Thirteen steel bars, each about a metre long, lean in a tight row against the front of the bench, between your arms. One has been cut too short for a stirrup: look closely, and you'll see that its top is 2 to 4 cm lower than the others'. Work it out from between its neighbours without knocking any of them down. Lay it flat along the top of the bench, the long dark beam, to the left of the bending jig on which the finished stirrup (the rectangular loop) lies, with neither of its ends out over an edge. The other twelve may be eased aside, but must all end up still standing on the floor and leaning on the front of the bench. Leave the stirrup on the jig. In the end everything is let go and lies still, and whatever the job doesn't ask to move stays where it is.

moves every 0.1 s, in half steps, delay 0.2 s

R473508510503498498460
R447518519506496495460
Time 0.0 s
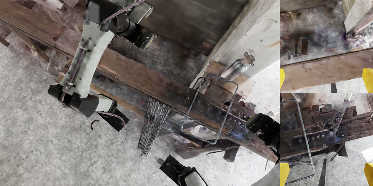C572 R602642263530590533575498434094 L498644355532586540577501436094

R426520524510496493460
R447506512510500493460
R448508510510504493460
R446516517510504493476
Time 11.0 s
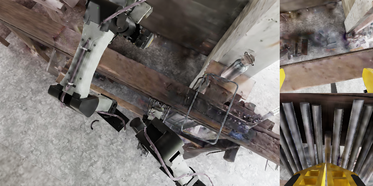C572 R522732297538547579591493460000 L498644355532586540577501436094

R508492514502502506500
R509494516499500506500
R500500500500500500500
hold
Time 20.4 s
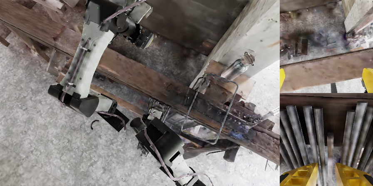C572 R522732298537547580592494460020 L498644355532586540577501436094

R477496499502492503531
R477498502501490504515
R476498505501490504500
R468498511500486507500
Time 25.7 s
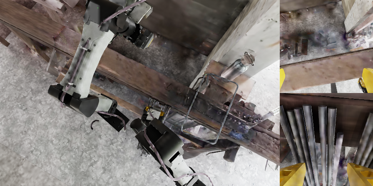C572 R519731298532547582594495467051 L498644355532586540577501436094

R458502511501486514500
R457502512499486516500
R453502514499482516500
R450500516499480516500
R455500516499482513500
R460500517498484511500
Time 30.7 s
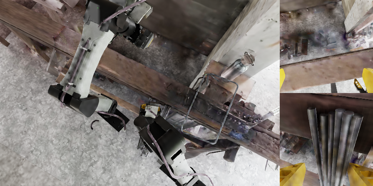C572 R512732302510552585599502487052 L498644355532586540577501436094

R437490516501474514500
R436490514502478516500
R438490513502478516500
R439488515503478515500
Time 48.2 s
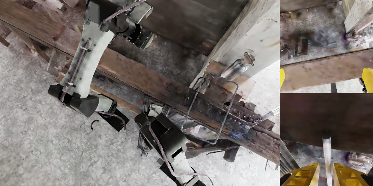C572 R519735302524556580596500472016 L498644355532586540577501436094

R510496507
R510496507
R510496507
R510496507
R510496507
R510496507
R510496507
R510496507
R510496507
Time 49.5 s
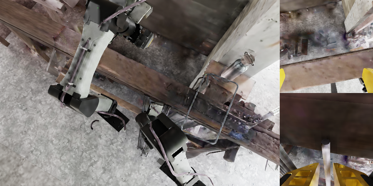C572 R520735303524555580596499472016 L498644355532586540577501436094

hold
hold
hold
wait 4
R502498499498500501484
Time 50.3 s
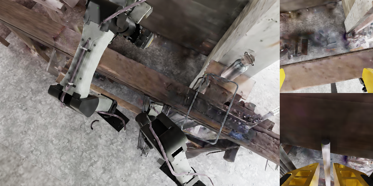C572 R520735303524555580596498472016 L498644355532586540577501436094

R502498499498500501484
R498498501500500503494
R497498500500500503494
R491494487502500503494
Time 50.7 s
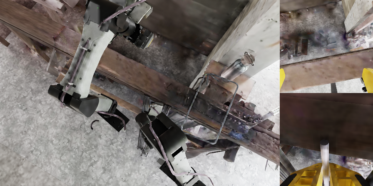C572 R521735303525554580596497472006 L498644355532586540577501436094

R484490475
R481482464503500500494
R480476455504500499494
R486468461
R490458473503500500494
R493446483500502500494
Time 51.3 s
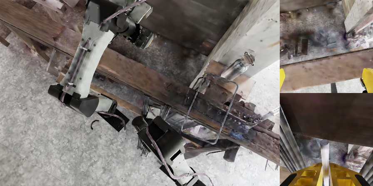C572 R518734298526554580596495473006 L498644355532586540577501436094

R489442485500500500494
R488438487
R487434489503498498495
R489434488
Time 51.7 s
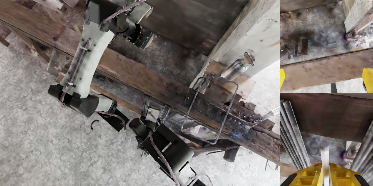C572 R516728295526556578596493473005 L498644355532586540577501436094

R487432492506498498495
R488450494506498498495
R490466497
R493476500
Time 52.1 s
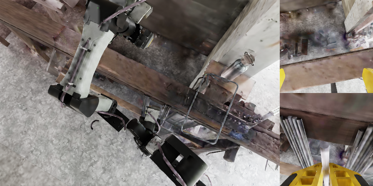C572 R516721293527556578596493472005 L498644355532586540577501436094

R494478502
R494478502
R494478502
R494478502
R494478502
R494480502
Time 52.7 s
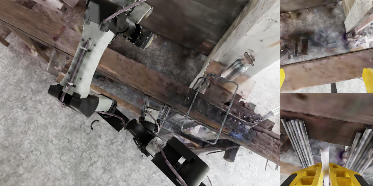C572 R515720293527556578596493472005 L498644355532586540577501436094

R494486502
R497490502
R498490504
R498490504
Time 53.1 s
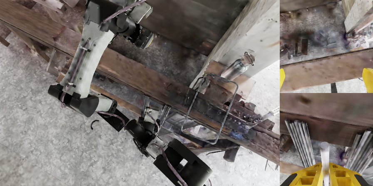C572 R515719293526556579596493473005 L498644355532586540577501436094

R499490506
R499490506
R498490504
R500490503
R498490504
R501490504
R501490504
R498490504
R500490503
R501490504
R501490504
R501490504
R497470512
R495452521503504500495
R497428527504506502495
R501418529504506502495
R505436524504504502495
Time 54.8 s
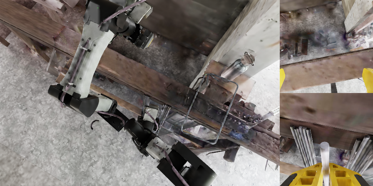C572 R513713294527556579596492473005 L498644355532586540577501436094

R506434525505504504495
R507428527504504502495
R507420530505506504495
R507416530505502504495
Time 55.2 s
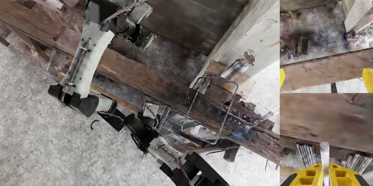C572 R515702297529556578595491471005 L498644355532586540577501436094

R510414530506498505495
R510418527506496505495
R509414526506490508495 L504516475503504493466
R510410527507484510495 L505532449505510486466
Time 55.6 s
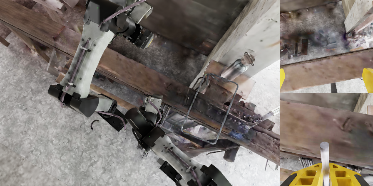C572 R517691300528555578595492471005 L498644355532586540577501436094

R510404527508478511495 L508542425507514483484
R502426523507482510495 L511526440504512485500
R499424523508478511495 L514530441503512483500
R502416523509474513495 L516542441501512482500
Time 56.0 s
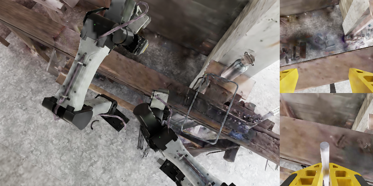C572 R520680302520555581598495479005 L497648347539582543574500433061

R508400524509468516495 L515552422500514480500
R498418521509472513495 L512530442500510483500
R491416521509468513495 L513532443500510483500
R492412520511466515495 L515540439501512482500
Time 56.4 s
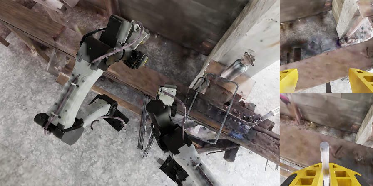C572 R524670303510555583599500488005 L498654337548576543570497428061

R498396521510462517495 L515554425499514481500
R489416515511468515495 L510534446498508484500
R483418515509464516495 L511534450501506484500
R483420515506460518495 L513546446503506483500
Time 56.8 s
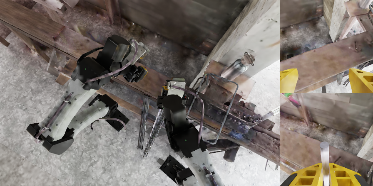C572 R528658306500552585600503498005 L500660327559569542563493423061

R486410515505456521495 L509558434503504483500
R478424514509462519495 L500538463502496489500
R475420516510462517495 L500540476502486489500
R477420516506464515495 L506546474505484486500
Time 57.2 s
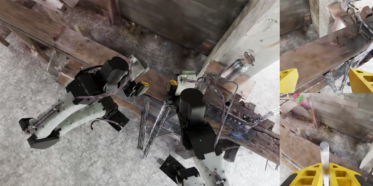C572 R531647307487551585599508510005 L504666315570563535552489415061

R482410520503464518495 L506558461508484484500
R476428518506468518495 L498536494508472484500
R475424520507472517495 L503532510509460479500
R476418522505476516495 L509536509512458476500
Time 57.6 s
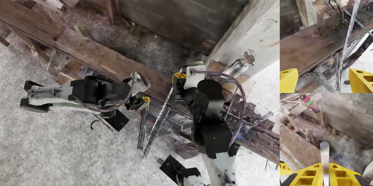C572 R533636310478549584597510520005 L507675303575560529543490410061

R482408526502478516495 L516552488515466477500
R481428521502480516495 L512534503512466479500
R481426521503484515495 L516530505510466473500
R482422523503486515495 L525534497510468470500
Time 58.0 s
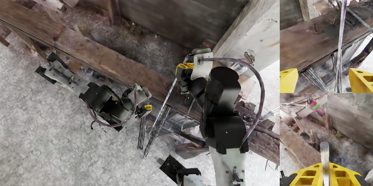C572 R533624312472548583596510526005 L509684299574554539550494414061

R484412529501488514495 L531554485516472474500
R484432526502488516495 L521538495514476478500
R484430526503488515495 L517528503511480477500
R487426527501490514495 L520526500509484479500
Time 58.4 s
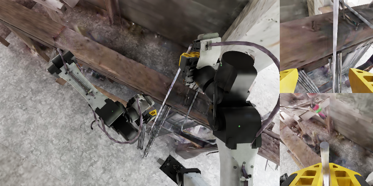C572 R533613315471548583596511527005 L513692296573546551559496420061

R487422529501490514495 L520530500511486482500
R486438528503490515495 L511528505515490489500
R485462521503490515495 L511526512513492491500
R484484512501490514495 L516524515509494489500
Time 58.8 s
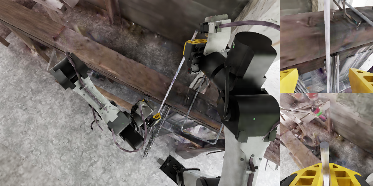C572 R534601319471547583596510528005 L517698294572540557564493424061

R483496510498490514495 L512528521512496496500
R484498512498490514495 L500518524518496504500
R484500512498490514495 L499516526519498506500
R483502510498490514495 L502514523514498502500
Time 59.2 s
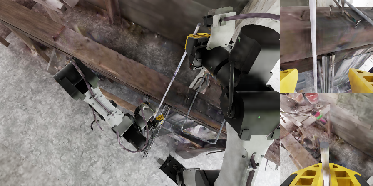C572 R534599319471546584595510528005 L521702294573537557565487425061

R484502509498490514495 L500516524515498504500
R484502509498490514495 L498518524516498508500
R484502509498490514495 L499518523515498507500
R484502509498490514495 L498518521513500508500
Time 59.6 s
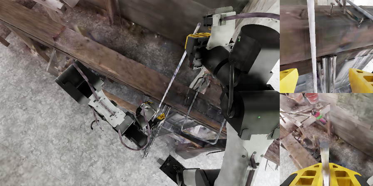C572 R534599319471546584595510528005 L523704295574535558565487425061

R484502509498490514495 L496520522511500509500
R484502509497490512495 L493516517511500509500
R484504509495492511495 L491512514511500509500
R487504507496494508495 L491508511507500507500
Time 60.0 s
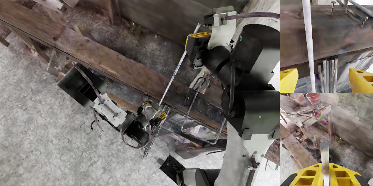C572 R533599319468545583595512530005 L524706296573534559565488425061

R490498500499496508495 L491508511506500505500
R491494494499496508495 L491506511505498504500
R491496494499496508495 L491506511505498504500
R491496494499496508495 L493504510504498502500
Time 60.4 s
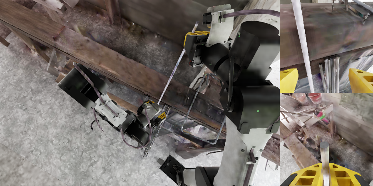C572 R533600321467546582594513531005 L524706296573534559565490425061

R489496495499496508495 L493504510505498504500
R489496495499496508495 L493506510505498504500
R489496495499496508495 L493504510
R489496495499496508495 L493504510504498502500
R489496495499496508495 L493504510504498502500
R489496495499496508495 L493504510505498504500
R491496494499498508495 L493504510505498504500
R492496496497498507495 L493504510504498502500
R492496496497498507495 L493504510506498501500
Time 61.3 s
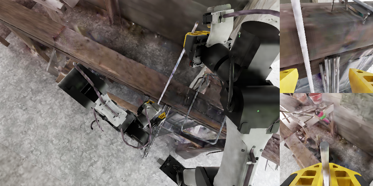C572 R533600321466546582594513531005 L524706296573534559565490425061

R492496496497500507495 L493504510507498503500
R494496495497500507495 L491504511507498503500
R494496495497500507495 L491504511507498503500
R494496495497500507495 L491504511507498503500
R492496496497500507495 L491504511505498504500
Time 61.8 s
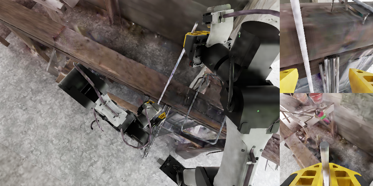C572 R533600321466546582594513532005 L524706296573534559565490425061

R492496496497500507495 L491504511505498504500
R495496496497500507495 L491504511507498503500
R495496496497500507495 L491504511507498503500
R495496496497500507495 L491504511507498503500
R493494490497500507495 L491504511505498504500
R492492486496500508495 L491504511505498504500
R493490480494500509495 L491504511507498503500
R494490478493500507495 L491504511507498503500
R493494483491498509495 L491504511505498504500
R496494488495498504495 L491504511507498503500
R500496493497500500495 L491504511507498503500
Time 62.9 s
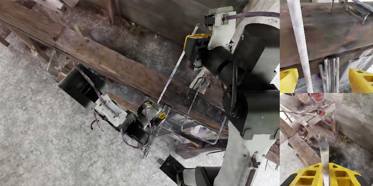C572 R532598316463547580593519531005 L524706296573534559565490425061

R504498492 L491504511507498503500
R506500495 L491504511507498503500
R504502499 L491504511507498503500
R504500499498502494495 L491504511507498503500
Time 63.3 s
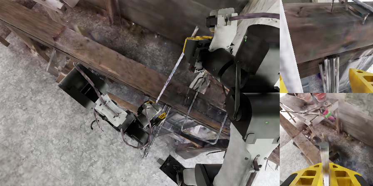C572 R531597315462547579592521532005 L524706296573534559565490425061

R506500501 L491504511507498503500
R506504501 L493504510
R504506502 L494502509
R504508502 L497500507
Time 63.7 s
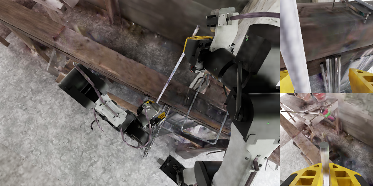C572 R531597315462548579593521531005 L523707297573534559565492424061

R504506502 L499498506
R504508502 L499498506
R504506502 L499498506
R504508502 L498498504
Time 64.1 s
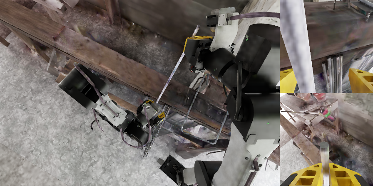C572 R531597315462548579593521531005 L523707297573534559565492424061

R504506502 L498498504
R504508502 L498498504
R504506502 L500498503
R504508502 L498498504
R504508502 L498498504
R504508502 L500498503
R504508502 L500498503
R504508502 L500498503
R504508502 L500498503
R504508502 L500498503
R504508502 L500498503
R504508502
R504508502
R504508502
R504508502 L492496499500500500470
R504506502 L483494493501500502470
R504506502 L481488487500502500485
R504506502 L492478476493502490500
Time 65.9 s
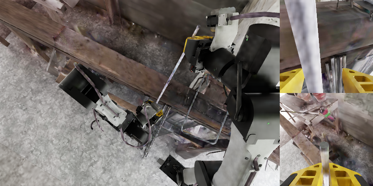C572 R531597315462548579593521531005 L520708299570535562566500425032

R504506502501500494495 L500478476491502487500
R504506502501500492495 L500478476491502487500
R504506502501498492495 L500478476492502489500
R506506501501500492495 L501478474492502489500
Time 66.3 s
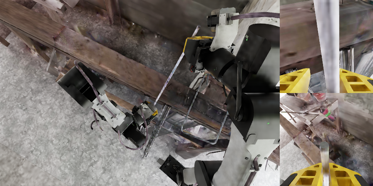C572 R531597315462548579592523530005 L517708299571535562565503424031

R507506503502500489495 L505478476491500487500
R507506503502500489495 L509480479491500487470
R507506503502500489495 L510484480492502489470
R508508501501500487496 L508488487495502494491
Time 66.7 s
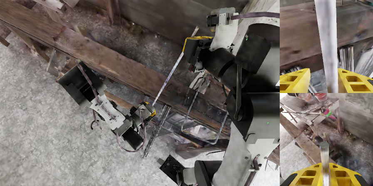C572 R531596315461547579592525531005 L515706297571535561565500424010

R508510501501500487495 L506490488
R508510501501500487495 L506490488
R508510501501500487495 L506490488
R508510501501500487495 L506490488
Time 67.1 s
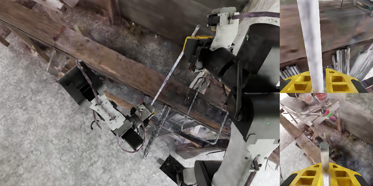C572 R531596315461547579592525531005 L516706297571535561566497425005

R508510501501500487495 L506490488
R508510501501500487495 L506490488
R508510501502500486495 L507490490
R507508503502500486495 L507490493
R507508503502498489495 L507490493
R507508503503498488495 L507490493
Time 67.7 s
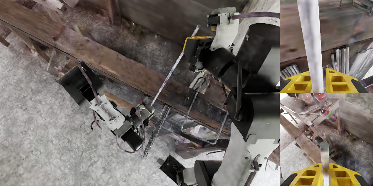C572 R531596315461547579592525530005 L515706296572535560565497424005

R507508503503498488495 L507490493
R507508503502498486495 L507490493
R507510503501498487495 L507490493
R505508504503498488495 L507490493
R505510506503498488495 L504492495
R506512508501498487495 L505492496
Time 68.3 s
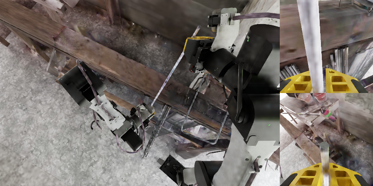C572 R531596314461547579592525530005 L516706296572535560565497424005

R506512508501498487495 L505492496
R506510508501498487495 L505492496
R505512511501498487495 L505494496
R505514511501498487495 L503494498
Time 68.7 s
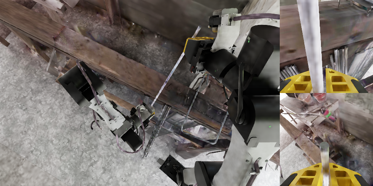C572 R531596314462547579592525530005 L516706296572534560564497424005

R504514512502498489495 L503496498
R505514511501498487495 L503496498
R505516511501498487495 L503496498502500499514
R504514512501498487495 L503496498502500499514
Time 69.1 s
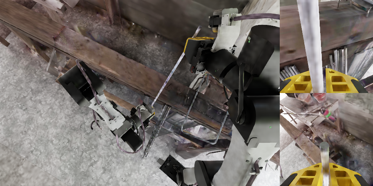C572 R531595313462547579592525530005 L516705296572534560564497424005

R504514512501498487495 L503496498502500499510
R504512512500500493495
R504510509 L498504501
R504508509 L498504501
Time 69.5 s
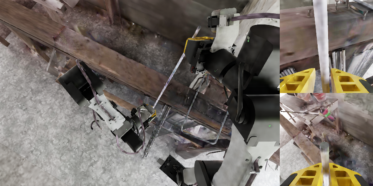C572 R532596314462548579593522531005 L517704295573533560564497423018

R503510508 L493502497
R503508508 L489500495
R506508508 L487500492494496499500
R505508506501500494495 L489500491491496494500
R505508506501500494495 L493504493488494494500
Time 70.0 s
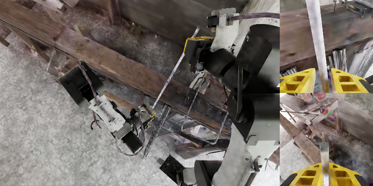C572 R531596314462548579592522531005 L515703294573533560563502422018

R505508506501500494495 L496506498488494494500
R505502504501500494495 L498508501489494495500
R505502504 L497508502493496497500
R505500504 L497508502494496499500
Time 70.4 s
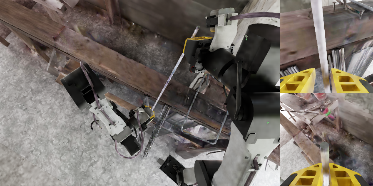C572 R531597315462549579592522531005 L515703293574532560563499422018

R505502504 L497510502496496501500
R505502504 L497510502
R505502504 L495510504
R505502504 L495510504
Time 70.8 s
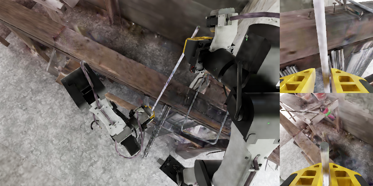C572 R531597314462549579592522531005 L515702293574532560563498423018

R505502504 L495510504
R505502504 L495510504
R505502504 L495510504
R505502504 L495510504
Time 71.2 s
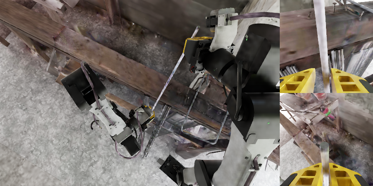C572 R531597314462549579592522532005 L515702293574532560563498423018

R505502504 L495510504
R505502504 L495510504
R505502504 L495510504
R505502504 L495510504
R505502504 L497508502
R505502504 L497508502
